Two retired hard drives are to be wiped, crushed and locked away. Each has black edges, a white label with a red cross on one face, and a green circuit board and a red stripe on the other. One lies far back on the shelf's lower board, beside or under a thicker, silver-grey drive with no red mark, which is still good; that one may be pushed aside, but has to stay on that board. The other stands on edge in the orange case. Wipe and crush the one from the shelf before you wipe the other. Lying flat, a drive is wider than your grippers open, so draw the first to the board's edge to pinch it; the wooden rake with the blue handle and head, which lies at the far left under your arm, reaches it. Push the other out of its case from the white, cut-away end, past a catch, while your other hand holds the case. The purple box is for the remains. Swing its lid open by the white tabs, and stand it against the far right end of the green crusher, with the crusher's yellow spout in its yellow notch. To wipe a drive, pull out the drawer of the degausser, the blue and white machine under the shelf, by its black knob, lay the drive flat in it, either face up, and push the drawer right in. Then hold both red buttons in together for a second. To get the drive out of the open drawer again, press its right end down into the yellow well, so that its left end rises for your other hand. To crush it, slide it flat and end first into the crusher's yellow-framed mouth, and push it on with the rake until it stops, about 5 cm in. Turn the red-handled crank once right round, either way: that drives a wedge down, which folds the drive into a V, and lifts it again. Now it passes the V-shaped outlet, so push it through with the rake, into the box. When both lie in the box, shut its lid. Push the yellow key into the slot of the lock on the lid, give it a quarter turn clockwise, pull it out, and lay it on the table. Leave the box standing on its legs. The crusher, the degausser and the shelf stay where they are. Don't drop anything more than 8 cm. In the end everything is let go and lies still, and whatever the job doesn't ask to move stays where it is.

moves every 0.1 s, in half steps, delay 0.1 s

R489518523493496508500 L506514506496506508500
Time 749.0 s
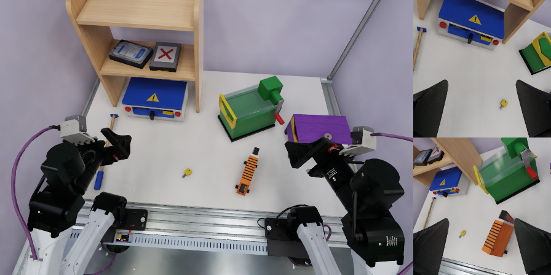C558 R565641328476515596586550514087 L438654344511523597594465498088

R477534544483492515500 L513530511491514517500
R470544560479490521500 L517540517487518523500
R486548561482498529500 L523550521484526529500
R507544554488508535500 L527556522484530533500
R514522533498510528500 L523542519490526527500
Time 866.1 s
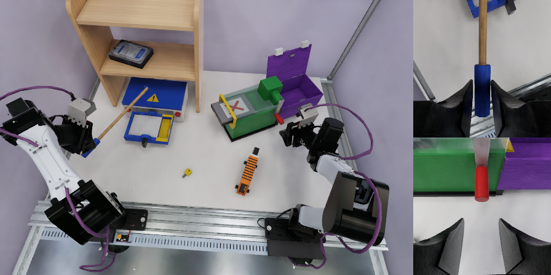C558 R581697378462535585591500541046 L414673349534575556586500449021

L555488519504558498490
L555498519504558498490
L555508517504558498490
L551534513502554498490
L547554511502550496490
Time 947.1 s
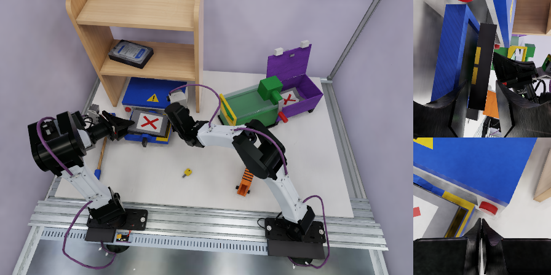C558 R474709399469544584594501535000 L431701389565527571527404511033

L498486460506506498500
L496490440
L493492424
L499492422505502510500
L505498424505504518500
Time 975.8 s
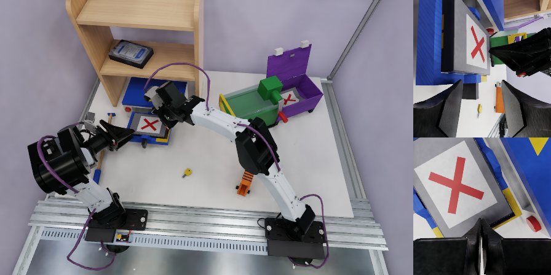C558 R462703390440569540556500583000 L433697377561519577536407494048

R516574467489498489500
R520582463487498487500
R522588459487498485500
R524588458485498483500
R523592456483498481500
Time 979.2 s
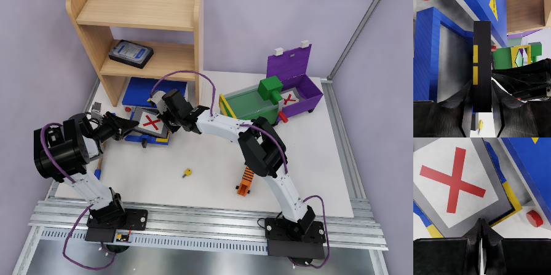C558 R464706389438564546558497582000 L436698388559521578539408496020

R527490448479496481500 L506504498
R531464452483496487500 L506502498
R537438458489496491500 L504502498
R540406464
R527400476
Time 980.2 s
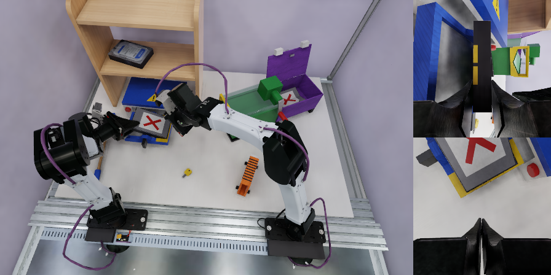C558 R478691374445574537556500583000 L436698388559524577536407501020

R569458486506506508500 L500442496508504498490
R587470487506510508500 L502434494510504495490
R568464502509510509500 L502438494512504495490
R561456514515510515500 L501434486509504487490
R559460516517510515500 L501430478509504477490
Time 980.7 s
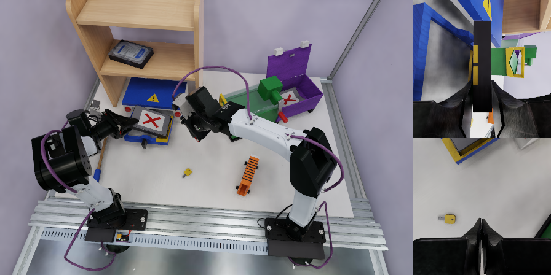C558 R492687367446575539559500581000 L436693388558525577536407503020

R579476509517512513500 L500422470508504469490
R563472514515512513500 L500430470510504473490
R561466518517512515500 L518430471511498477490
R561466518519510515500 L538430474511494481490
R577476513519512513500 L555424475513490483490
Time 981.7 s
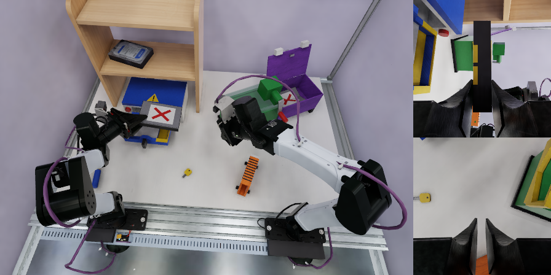C558 R521685364448566554571499570007 L451677381559513579517401504020

R563482516517506511505 L535460512510468493490
R561484522519506511506 L533470516507462492490
R577494521517508509505 L547474515507458492490
R563490520516506507500 L535468512511464491490
R560486526519504509508 L527468516515460491490
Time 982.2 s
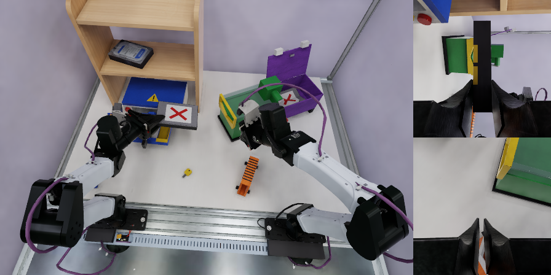C558 R538686363451561562578499563005 L467676379554515583517402507020

R560490530519504509508 L522472525519456489490
R576500533519506509506 L532476524521452489490
R560496530516504507500 L527466520523462487490
R556494533519502509511 L518458527529460482490
R556494539521502509511 L516446531535458476490
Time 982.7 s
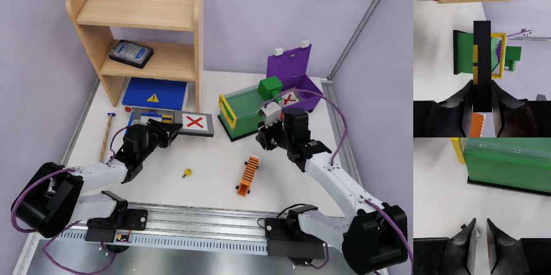C558 R552688366455556570584499555014 L480685377544524586524404515020

R571502544523506509508 L526450532536454472490
R560498538520504507500 L524442525536464472490
R555496541522502507511 L522432525538462468490
R557498545522500507511 L522420533540460462490
R569506548520504507508 L530420536540458460490
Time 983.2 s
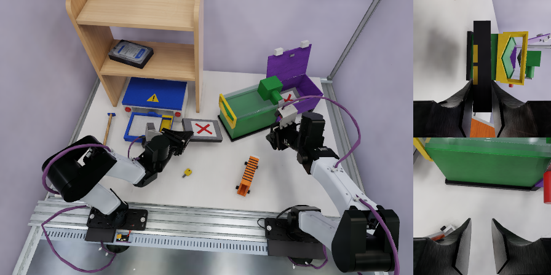C558 R565691370458549576588500548030 L488696376532525591529406516020

R561506542516504505500 L534414532537464458490
R548500539518500503511 L514396533535470456490
R538494538518498503511 L492384535533472454490
R540498536518500501508 L480386533531476456490
R538500532514500501500 L482398527528480460490
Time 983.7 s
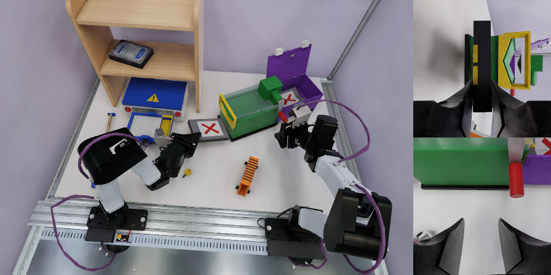C558 R576695374461543582591502542045 L495699377524519595527404512020

R532498526514498501500 L485404523526484462490
R526496524512498501500 L487410523524486464490
R523494523512498499500 L489416521522488469490
R521498519510498499500 L495426514520492473490
R521500519510498499500 L497438510517494477490
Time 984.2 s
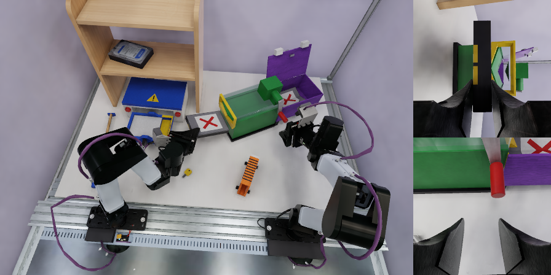C558 R581696377463539584592502540045 L494693379520512597519402508020

R523502517508498500500 L498450506513498481490
R519500515508498500500 L498464502509500487490
R513498513506498498500 L500474500507502492490
R509496513506496498500 L502484500504502496490
R507496512506496498500 L504496498
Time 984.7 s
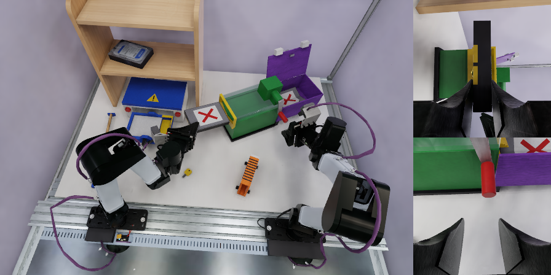C558 R583697378464538585592502539045 L493686380518504598510400502020

R507496512506496498500 L504506498
R507496512506496498500 L504508498
R507496510 L502510498
R506494508 L502510498
R504492506 L502510498
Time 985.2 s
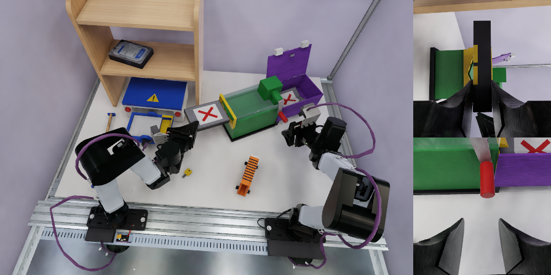C558 R584697379462537585592501540045 L493685380518503598508400501020

R502490506 L502510498
R500492506 L502510498
R500494504 L502508498
R502494504 L502506500
R500494504
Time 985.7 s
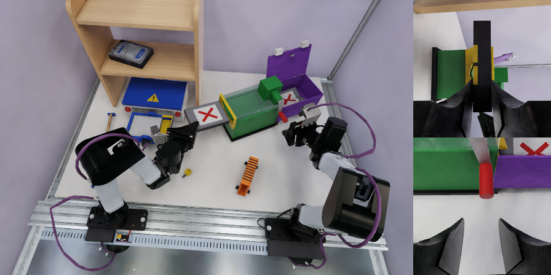C558 R584697379462536585591500541045 L493686380518504598510400502020

R500494504
hold
hold
hold
hold
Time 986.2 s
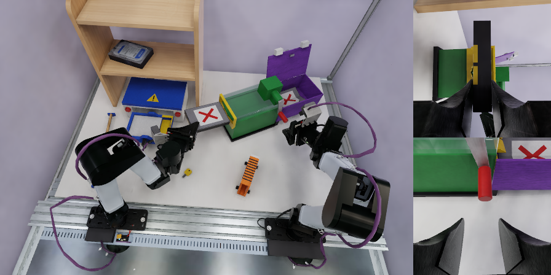C558 R584696380462535586591500541045 L493686380519504598510401502020

L502498502498498492490
L504498504495496486490
L504498504497496486490
L502496502497496488490
L500498502498496492490
L498500502498496494490
hold
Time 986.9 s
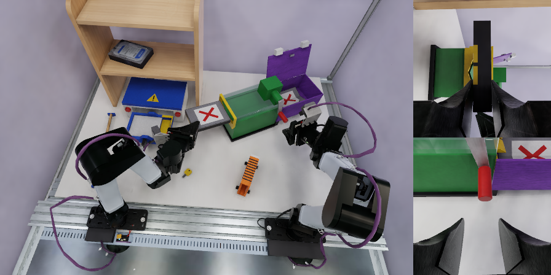C558 R584696380462535586591500541045 L494686381519505598506400504020

hold
L504498504
L510500505
L512500503
L516506503
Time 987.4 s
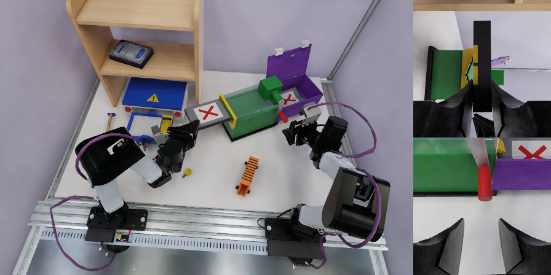C558 R584696380462535586591500541045 L494685382517504599503400504020

L518514501
L518518501
L520520501496502504490
L524518503498504506490
L524518503498504506490
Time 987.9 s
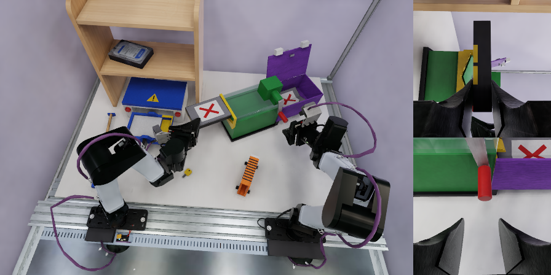C558 R584696380462536586591500540045 L494684383515503599501400503020

L530516504498506506490
L500500500500500500490
L500500500
hold
hold
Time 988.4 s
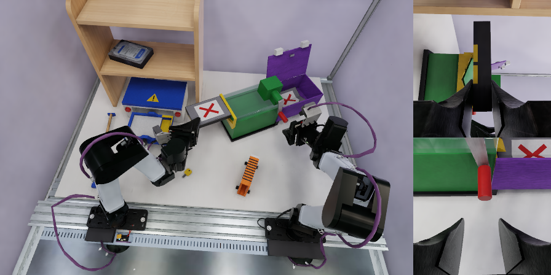C558 R584696380462536585592500540045 L494684383512503599500400503020

L498504492
L493506488498506504490
L491508487498506504490
L487510481498508506490
L487514477496510508490
L482520475497510510490
L485518481496508508490
L487516487496506508490
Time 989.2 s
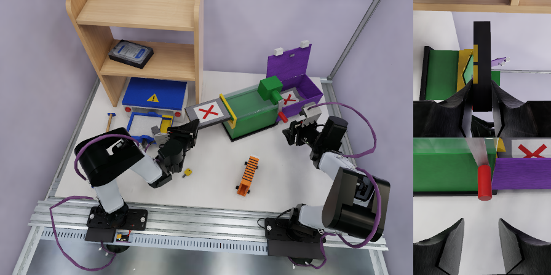C558 R584696380462536585592500540045 L493684381516504599501400504020

L489516491498504508490
L490514493498502508490
L488516493498502508490
L488516495498502508490
L490512495498502506490
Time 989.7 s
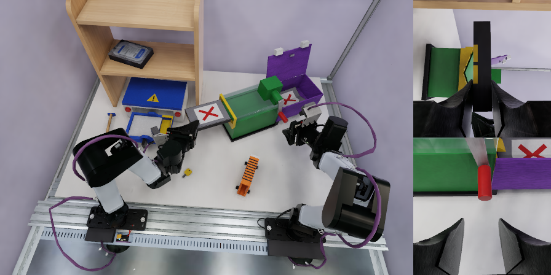C558 R584696380462536585592500540045 L493685380517505598502400505020

L494504498
hold
L502494500
L500496500
L500496500
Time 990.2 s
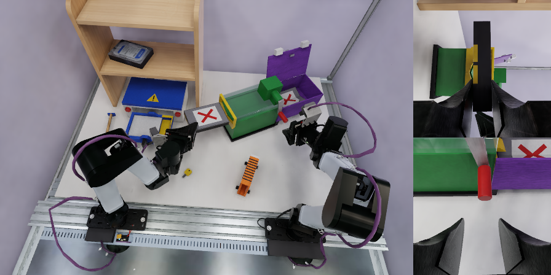C558 R584696380462536585592500540045 L492686380518506598505400505020

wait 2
L504496502502494498490
L508496506504492496490
L510496507504490496490
L510498507502492498490
L516502505
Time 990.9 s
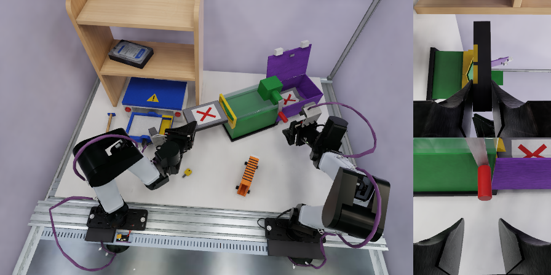C558 R584696380462536585592500540045 L491685380515504599503400504020

L518500505
L518500505
L518500503
L516504503
L510508499
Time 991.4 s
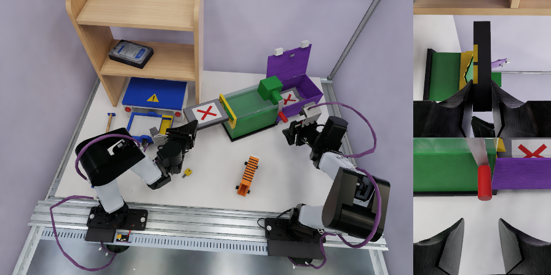C558 R584696380462536585592500540045 L492684381514503599502400503020

L502510500
L498506500
hold
hold
hold
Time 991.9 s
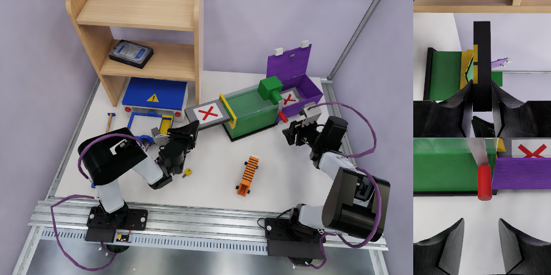C558 R584696380462536585592500540045 L493685381514503599502400503020

hold
L504502504
L510502505
L512502505
L514500507
L516502505
L514502503
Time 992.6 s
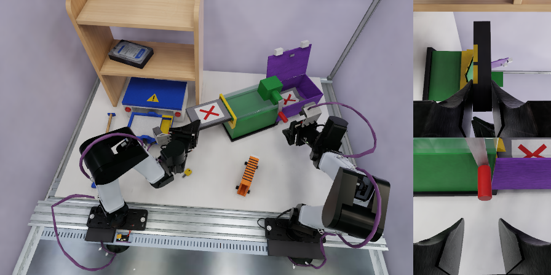C558 R584696380462536585592500540045 L495685382514504599503400503020

L516502505
L516502505
L512502505
L514500505
L516498505
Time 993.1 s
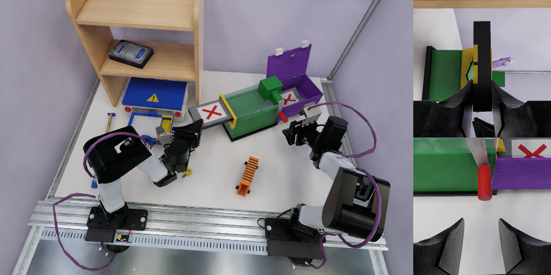C558 R584696380462536585592500540045 L497686383514504599503400504020

L516498505
L518496505
L518496505
L514496505
L510498503
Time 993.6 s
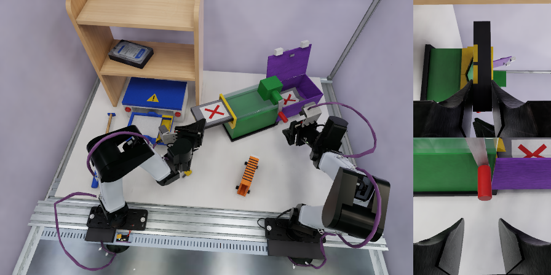C558 R584696380462536585592500540045 L499686384514504599504400504020

L506498502
L504496500
L502496500
L502496500
L502496500
L502496500
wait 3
L525500511502500496490
L549502521
L570502530504500494490
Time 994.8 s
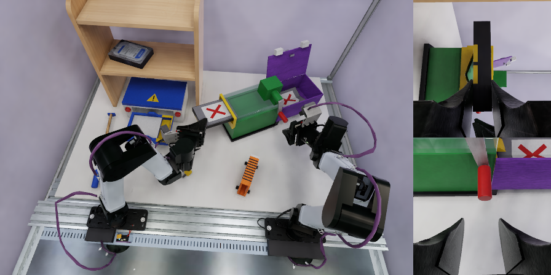C558 R584696380462536585592500540045 L502686385513504599503400504020

L574502530504502494490
L570502528
L568504530
L545502521
L523502511
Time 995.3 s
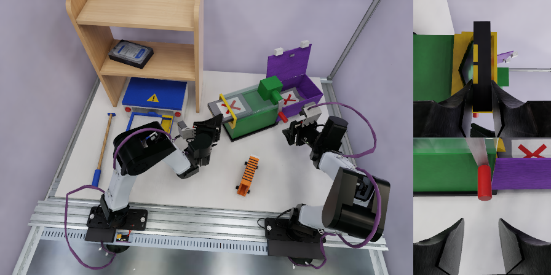C558 R584696380462536585592500540045 L517687391514501599500400501020

L502502502498498500520
L496502500498498500520
L496502500498500500519
L498508498
L498510498498500506500
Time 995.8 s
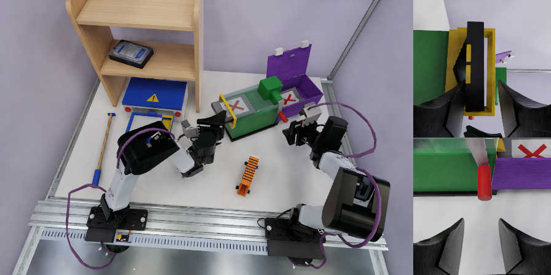C558 R584696380462536585592500540045 L519686392514500599497400501039

L496510498498500506500
L496510498498500506500
L486510471496500506500
L477510443496500508500
L467510416496502508500
L468508428496500508500
L449514445495502514500
L431520458493502522500
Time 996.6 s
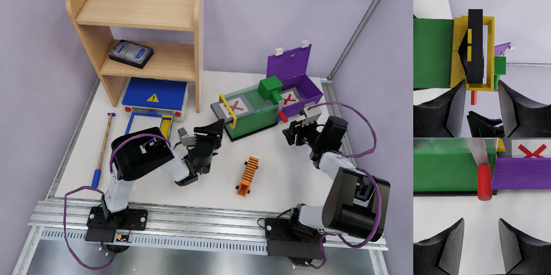C558 R584696380462536585592500540045 L516686381516502599499400502039

L413526457490504531500
L409536461486508539500
L408554468483512549500
L414570471481514557500
L410584473478514563500
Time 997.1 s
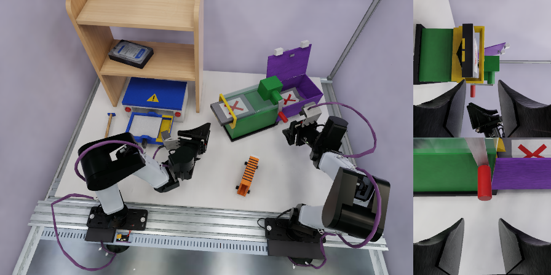C558 R584696380462536585592500540045 L502681374519504598504400503040

L410590469476516566500
L412594467476516566500
L410598465474516566500
L410604463472518570500
L409608461470518570500
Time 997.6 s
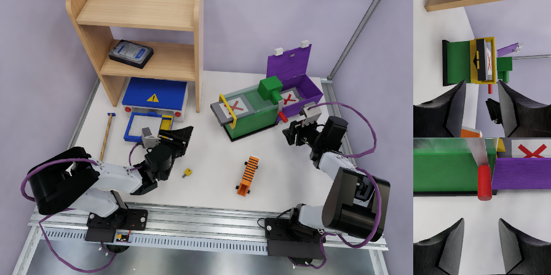C558 R584696380462536585592500540045 L486682370523511597523403506040

L405612458468518570504
L405620454466520572500
L429624458466518564500
L435626458464518562500
L433626454462520562500
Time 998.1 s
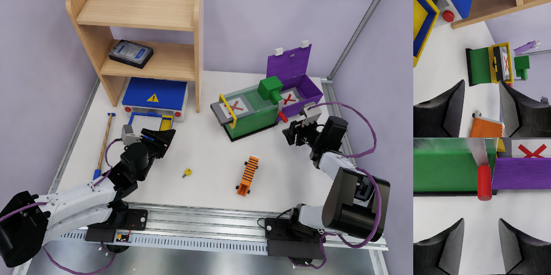C558 R584696380462536585592500540045 L472683367524518595542409506043

L413624449462518564500
L407612448464518560500
L410614441462522562500
L414626439456524563500
L420624437454526561500
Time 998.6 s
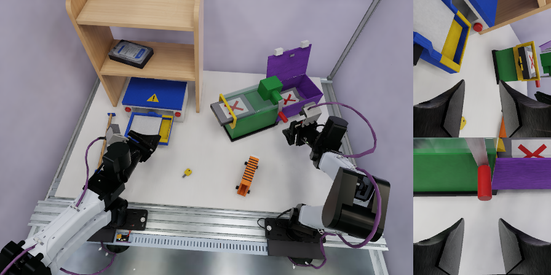C558 R584696380462536585592500540045 L456689364520528594562422510043

L424604435457528555500
L430588434459532551500
L436572438463532544500
L438560440466534542505
L442556439468538540505
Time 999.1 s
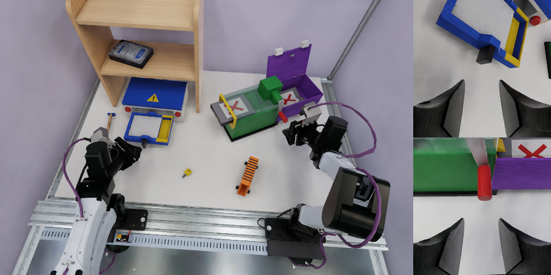C558 R584696380462536585592500540045 L437700358511547588581445520043

L448556441468536536500
L448552443468538534500
L451548445472538534500
L451542449474536530500
L445540451476534530500
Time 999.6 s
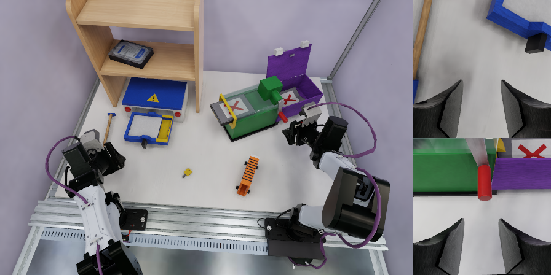C558 R584696380462536585592500540045 L421707352504561579593470519047

L449536453478536529500
L453534457480534525500
L474526466485530517500
L484522473487528513500
L491520477489524509500
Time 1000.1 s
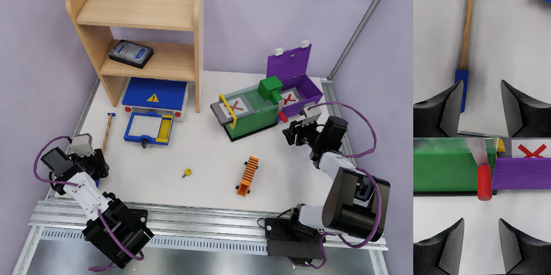C558 R584696380462536585592500540045 L407711346497569572599491512047

L489520477490520505500
L493520476490516501500
L497518480492514498500
L503514486494514498500
L505514488494512496500
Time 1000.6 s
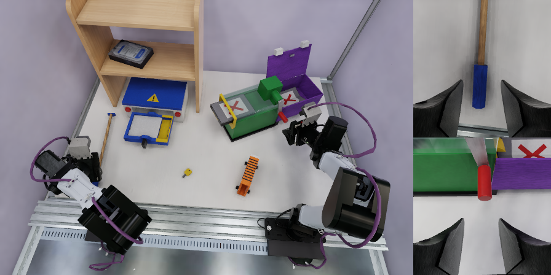C558 R584696380462536585592500540045 L401713343495572569600502506047

L503514488494510496500
L501514488494510496500
L501514488496508496500
L507512488496508494500
L513510491496506492500
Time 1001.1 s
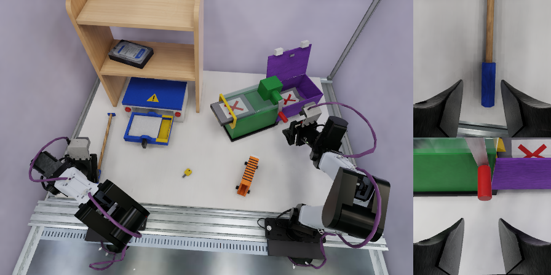C558 R584696380462536585592500540045 L398714342493573568600506503047

L517510491495506488500
L520510493497504488500
L520510493497504488500
L522512493497504486500
L520510493497504488500
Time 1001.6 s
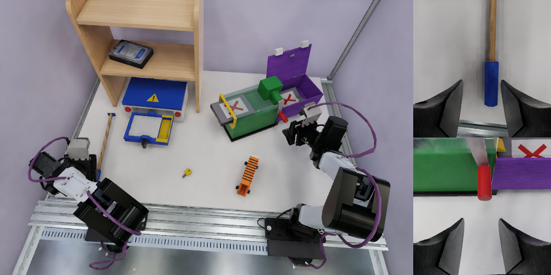C558 R584696380462536585592500540045 L398714342494573568600507502047

L518508495497502490500
L510502497
L504498500
hold
hold
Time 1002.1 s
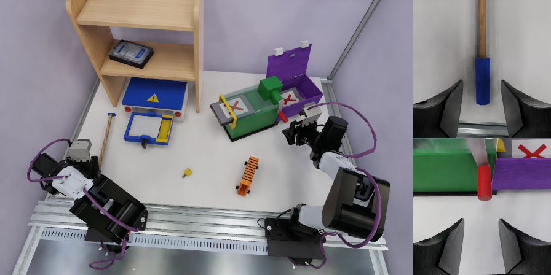C558 R584696380462536585592500540045 L401716340499575566600501500047

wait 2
L498508504
L498520508502500502500
L499528510
L501536510504498500500
L508540506
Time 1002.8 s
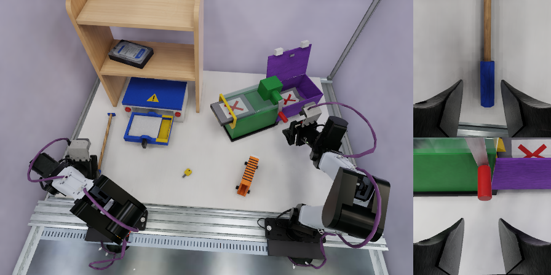C558 R584696380462536585592500540045 L399715342497573568600504500047

L510540501
L508534502
L508534502
L510528499
L512524499
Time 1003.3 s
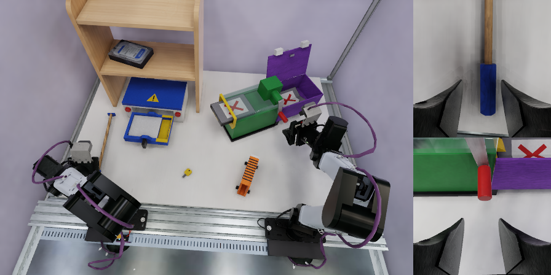C558 R584696380462536585592500540045 L399720342497573568600503501047

L512520499500500498460
L514518497498500496460
L516520497498500496465
L514520495498500496481
L514518495498500496481
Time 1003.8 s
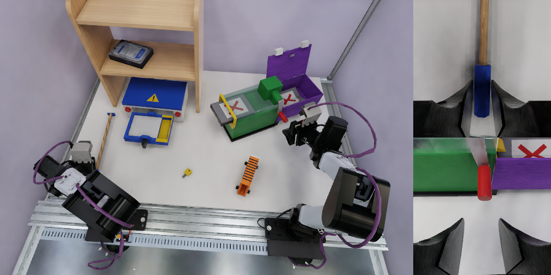C558 R584696380462536585592500540045 L398720343497573569600504501021

L514518493496500494481
L514470493496498494490
L514422493496496494490
L514378493496496494490
L504346496498494498490
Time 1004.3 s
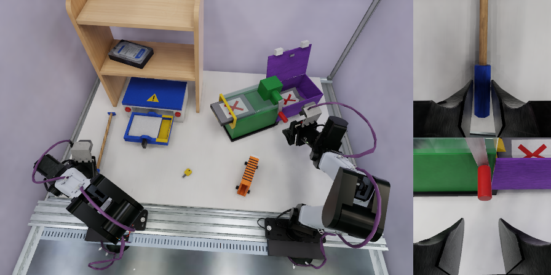C558 R584696380462536585592500540045 L400715343497572569600503501021

L512348493494500494490
L529362486489506489490
L543370489487518489490
L550372495487530491490
L558400500487542491490
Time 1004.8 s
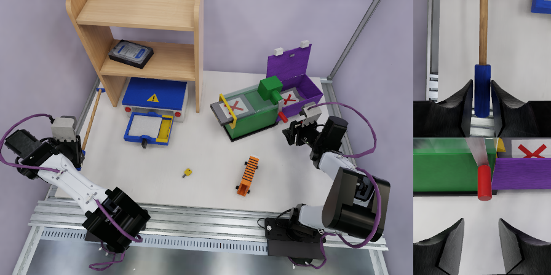C558 R584696380462536585592500540045 L399684345497570571600507498021

L562426504490550493490
L566460506492556493490
L567476508494558494490
L563484512498560498490
L559486516500560500490
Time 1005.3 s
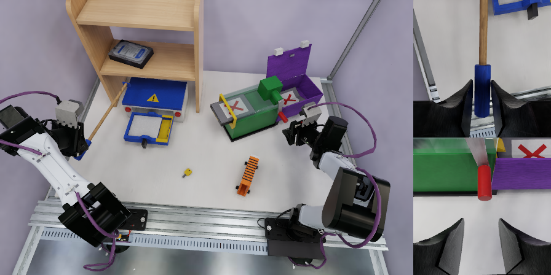C558 R584696380462536585592500540045 L408673347520574564595501469021

L555484519504560502490
L553486519504560500490
L551488519504560500490
L553488519504560500490
L553498519506560500490
